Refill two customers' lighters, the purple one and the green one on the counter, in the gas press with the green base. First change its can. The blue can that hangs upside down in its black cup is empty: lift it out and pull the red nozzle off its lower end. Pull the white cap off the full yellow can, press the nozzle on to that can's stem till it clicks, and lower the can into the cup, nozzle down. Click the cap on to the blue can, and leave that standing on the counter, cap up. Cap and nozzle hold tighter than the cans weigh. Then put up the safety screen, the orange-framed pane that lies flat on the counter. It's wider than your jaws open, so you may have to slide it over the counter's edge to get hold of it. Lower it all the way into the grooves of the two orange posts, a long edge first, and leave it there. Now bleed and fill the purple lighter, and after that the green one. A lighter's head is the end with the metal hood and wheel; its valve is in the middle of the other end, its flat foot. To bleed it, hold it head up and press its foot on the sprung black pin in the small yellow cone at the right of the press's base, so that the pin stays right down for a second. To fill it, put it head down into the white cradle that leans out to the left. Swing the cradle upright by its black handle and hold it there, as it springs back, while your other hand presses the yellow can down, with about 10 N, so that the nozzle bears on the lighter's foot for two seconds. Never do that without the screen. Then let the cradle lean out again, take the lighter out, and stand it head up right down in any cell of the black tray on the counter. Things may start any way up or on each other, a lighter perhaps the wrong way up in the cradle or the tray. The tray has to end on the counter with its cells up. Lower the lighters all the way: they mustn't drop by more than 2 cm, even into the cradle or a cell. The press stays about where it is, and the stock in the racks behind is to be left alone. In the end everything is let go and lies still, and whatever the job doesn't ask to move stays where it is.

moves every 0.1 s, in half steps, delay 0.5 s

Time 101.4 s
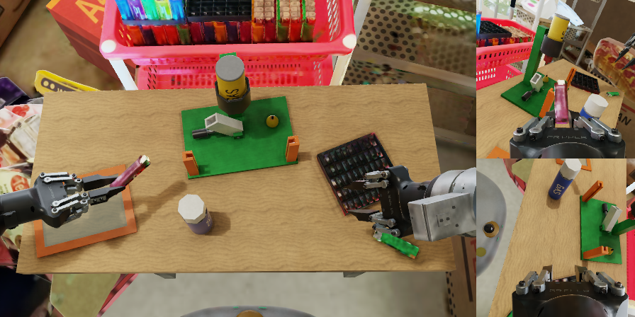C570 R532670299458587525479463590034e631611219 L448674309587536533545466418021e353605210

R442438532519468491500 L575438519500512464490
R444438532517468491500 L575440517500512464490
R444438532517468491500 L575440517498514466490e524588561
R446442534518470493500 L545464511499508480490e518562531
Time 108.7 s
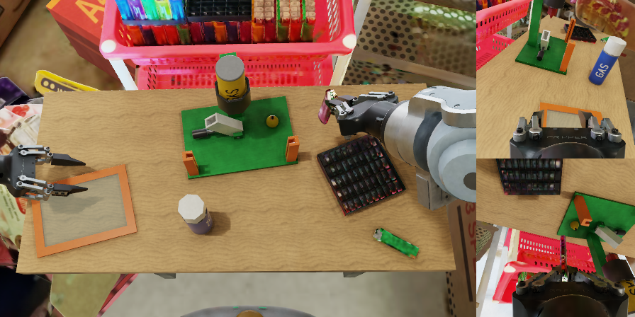C570 R528665335466573559410493457009e629607238 L420698317580559507524479405054e353623227

R512504505504498498491 L492508503502502504500
R506504502 L490510503
R508508499500498500491 L492510503500500504500
R508508501502498498491 L492510503
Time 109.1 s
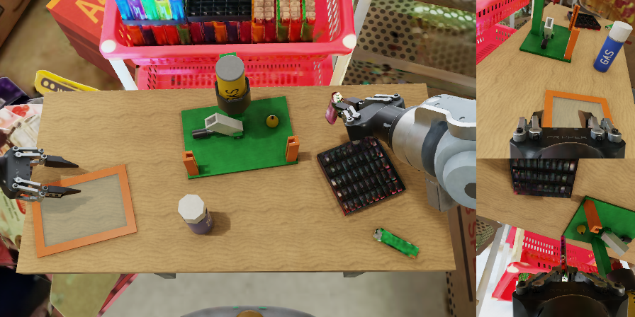C570 R531667335466572560412497453009e630607235 L416701317577564508525481405054e353623227

R510508501 L492508503500500504500
R504506500 L494506502
R502506500 L496502504
R502504498 L498502504
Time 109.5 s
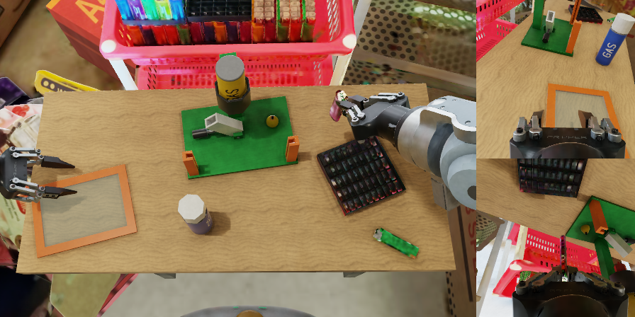C570 R532668336465571561412499452009e630607234 L414703317575565508525482405054e353623227

L498502504
L500502502
hold
hold
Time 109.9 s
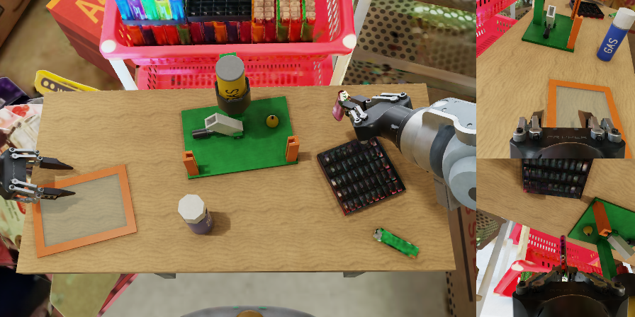C570 R533668337466571562413500452009e630608233 L413704317574566508525483405054e353623227

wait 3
L500520502
L500540502
L500536500
L500524498
L498510500
L500506498
L501504490
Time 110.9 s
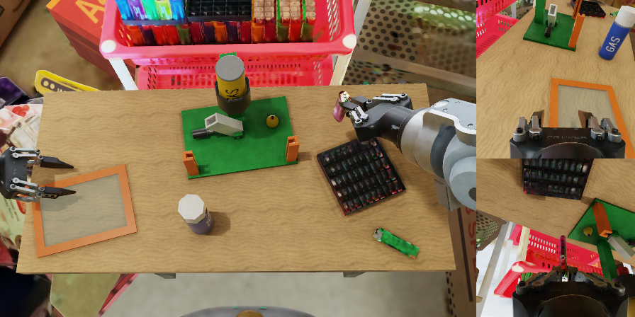C570 R533669336466571561412500452009e630608233 L413708318574566508525483405054e353624228

L503504480
L508502463
L511502455
L515502447
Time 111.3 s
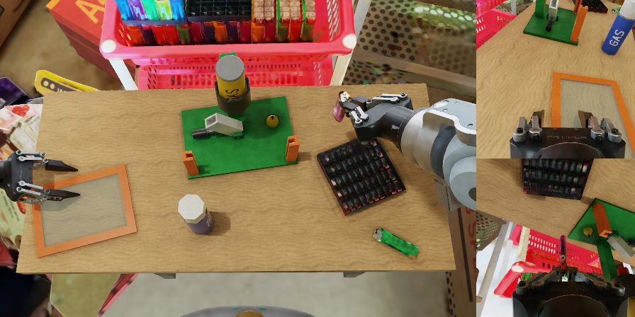C570 R533669336466571561412500452009e630608233 L413709318574566508525483405054e353625228

L516504443
L516504439
L516502439
L516502439
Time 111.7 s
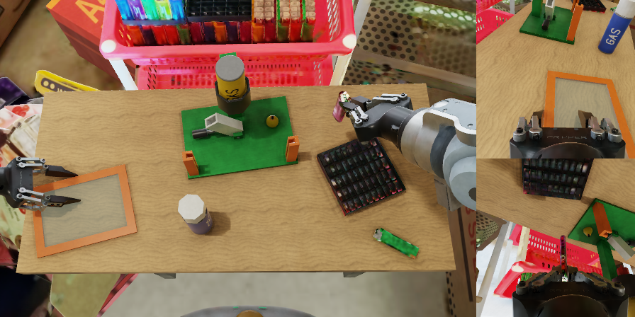C570 R533669336466571561412500452010e630608233 L414709313574567509526484405054e353621225

L516502445
L511502461
L510502471
L508502473
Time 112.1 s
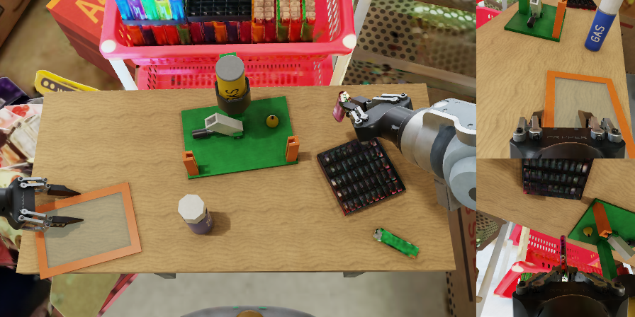C570 R533669336466571561412500452010e630608233 L417710302574567509525484405055e352613219

L505498482
L500494496
L498474504
L499456510
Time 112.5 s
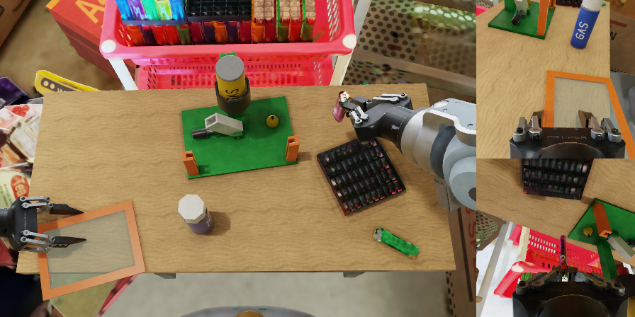C570 R533669336466571561412500452010e630608233 L419710296574567508525484405055e352609216

L499466510
L500486504
hold
hold
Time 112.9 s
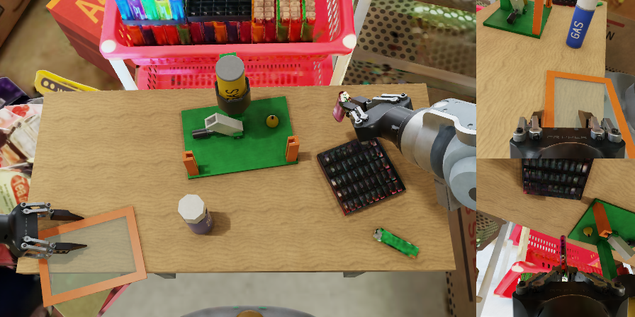C570 R533669336466571561412500452010e630608233 L419708294574567507525482405055e352607215

hold
L495494492516500505485
L489492487531500508485
L488494473533500510489
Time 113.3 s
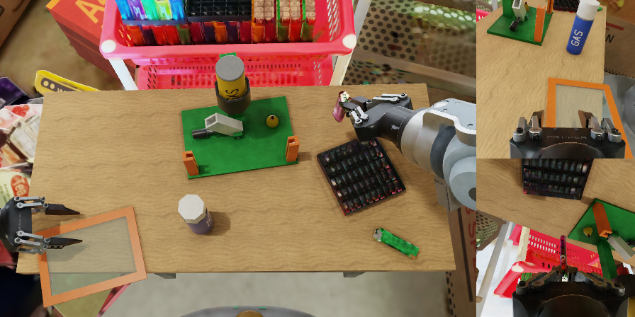C570 R533669336466571561412500452010e630608233 L419704295574567508525483405055e353603212

L492496470533500510500
L492494470533500510500
L490494473533498510500
L490492473533498510500
L492492470531498508500
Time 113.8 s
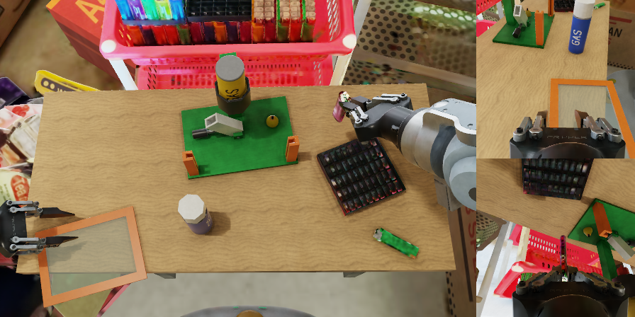C570 R533669336466571561412500452010e630608233 L416702294570568523526507404041e355595207

L490490475533498508500
L488490475535498510500
L486486473535498508500
L484486471533498508500
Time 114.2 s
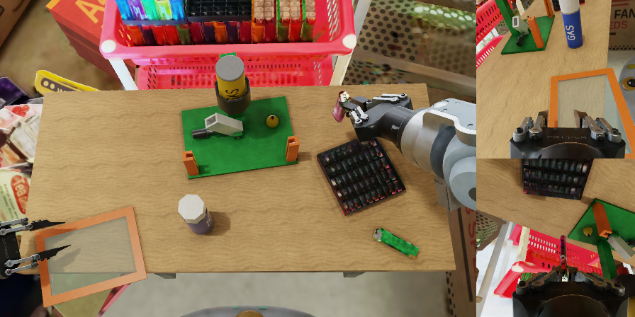C570 R533669336466571561412500452010e630608233 L414701290565565539525530408040e358585200

L478486469533498510500
L480484469535498508500
L478482467535496508500e509500477
L472484466533496508500e505500486
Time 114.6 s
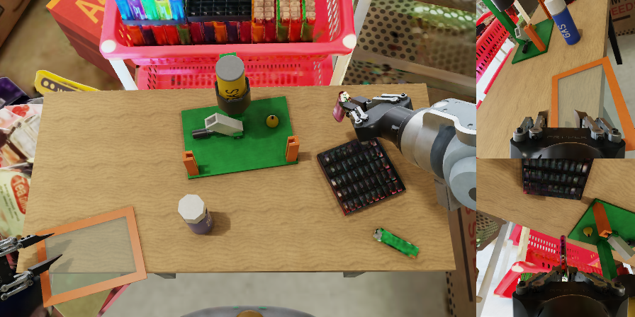C570 R533669336466571561412500452010e630608233 L410698284560556557522557421040e362580192

L469486458533498510500
L463486458533496510500
L463484458533496510500
L463482458535496512500e490518505
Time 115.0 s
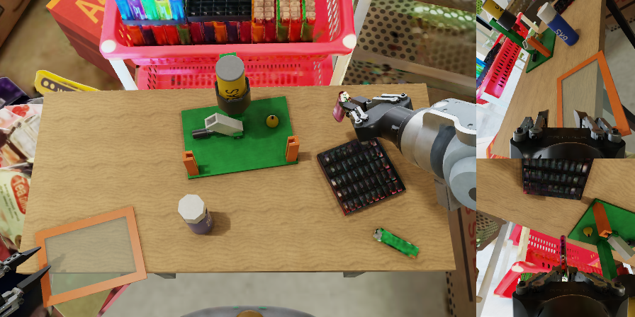C570 R533669336466571561412500452010e630608233 L407694279556545570518575437040e365580186

L463482456535496510500e487522509
L469490450531500510500
L471506456533498512500
L479522461535498510500
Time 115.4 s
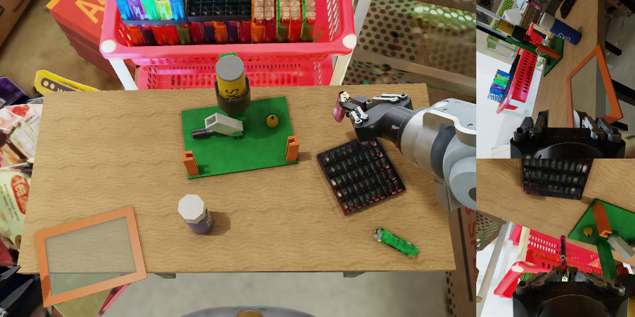C570 R533669336466571561412500452010e630608233 L402690271553530579513590458040e365583183

L498552476522500507500e480592497
L511572489512502505500e487594491
L514566499512500503500
L510542499508500501500
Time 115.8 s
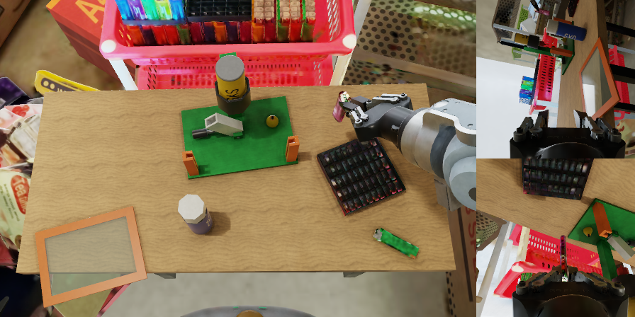C570 R533669336466571561412500452010e630608233 L395686262549512586505598484040e363590182

L508534499e516548463
L508534501504500502500e527550446
L504532504
L504526504
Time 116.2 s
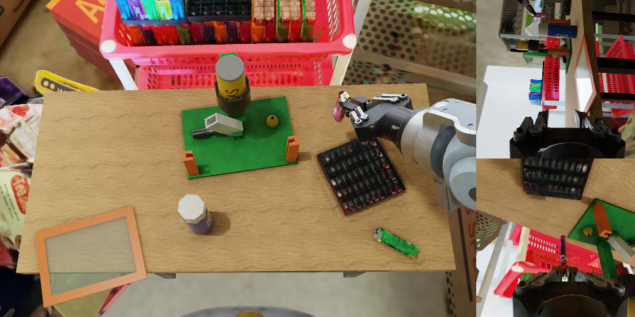C570 R533669336466571561412500452010e630608233 L396698259549502587502600497040e361606181

L504522500e526536462
L504520498502500500500e531536454
L496512504
L500510504
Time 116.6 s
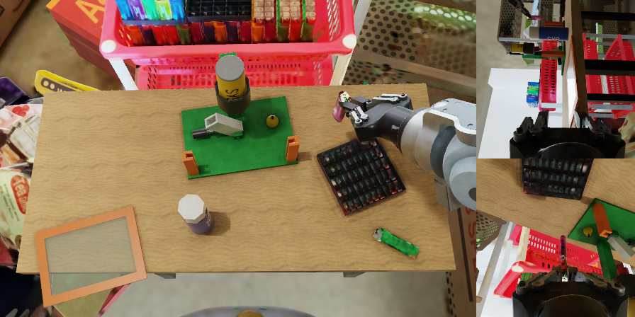C570 R533669336466571561412500452010e630608233 L398705259549500587501600500040e364617174

L502512500e520522475
L502514498e526524468
L498510502
L498506502502500502500
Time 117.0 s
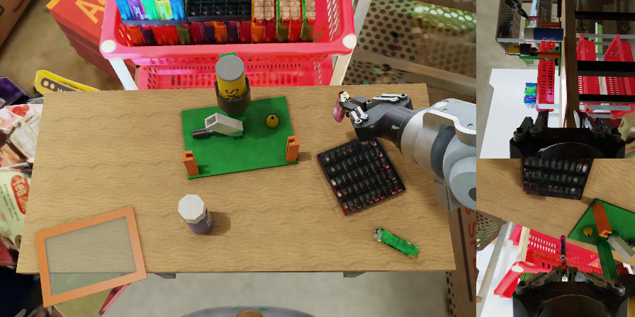C570 R533669336466571561412500452010e630608233 L399708259549499587501600501040e368623169

L500504500
Le509508489
Le509506489
hold
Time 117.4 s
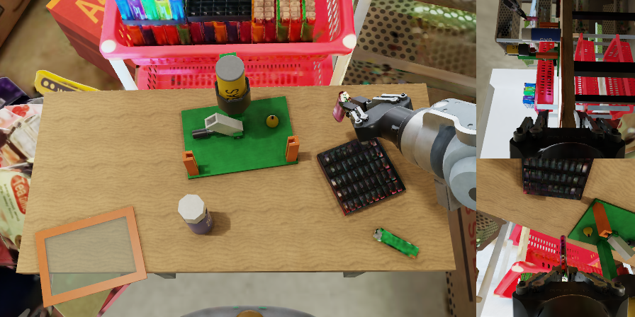C570 R533669336466571561412500452010e630608233 L400710259549499587501600501040e370626166

hold
hold
hold
L509502517
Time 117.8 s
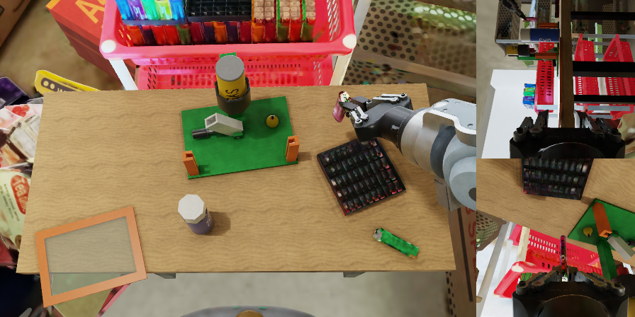C570 R533669336466571561412500452010e630608233 L400711259549499587501600501040e371627165

L516502531
L520494535
L518494527e509514491
L511496517e513512487
L507496514
L507496516
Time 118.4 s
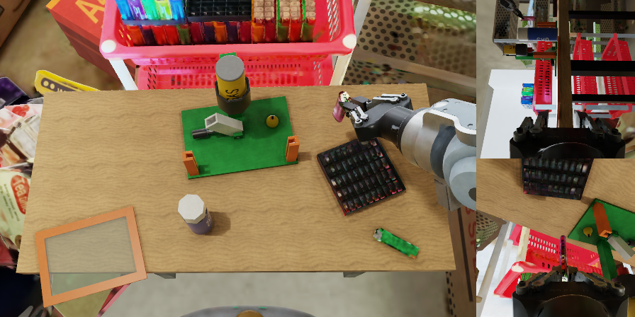C570 R533669336466571561412500452010e630608233 L401712262549499587500600501040e372628165

L509496515
L507496514
L507496512e509510491
L507498510e511512489
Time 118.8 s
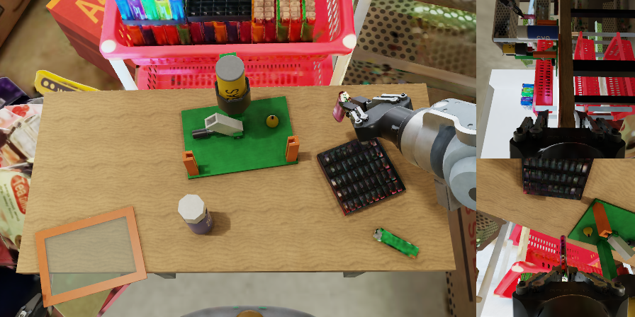C570 R533669336466571561412500452010e630608233 L403711265549499587500600501040e373630164

L507496512
L507496510
L504496506
hold
